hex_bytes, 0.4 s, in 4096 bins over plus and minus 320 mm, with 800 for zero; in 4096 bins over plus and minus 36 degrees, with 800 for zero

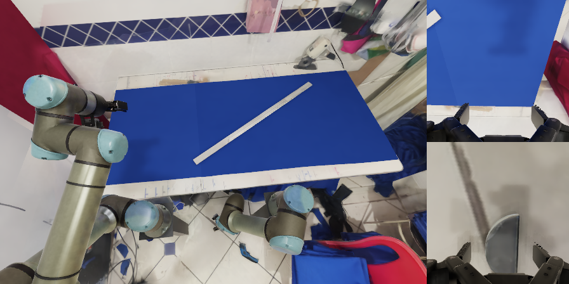R 35 1864 126, 3 100 -4, 83 0 56, 87. L -397 585 453, -4 87 50, -100 1 -9, 87. Camera 1021, -2 88 47, 100 2 0

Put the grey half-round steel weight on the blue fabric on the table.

80080082A800800800760800800800800800800008
